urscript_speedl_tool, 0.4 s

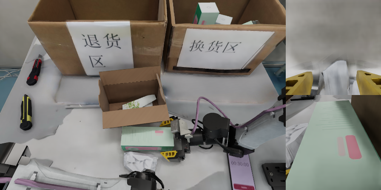R 73 594 188, -95 30 2, 2 1 100, 92. L -15 610 61, -3 94 34, -100 0 -10, 52. Camera 631, 0 85 53, 100 0 0

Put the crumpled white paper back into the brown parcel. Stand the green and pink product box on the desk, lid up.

speedl(in_tool([0.000, 0.000, 0.000, 0.00, 0.00, 0.00]), a=5) # right
rq_move(5) # right
speedl(in_tool([0.000, 0.002, 0.001, 0.00, -0.01, 0.00]), a=5) # left
rq_move(116) # left
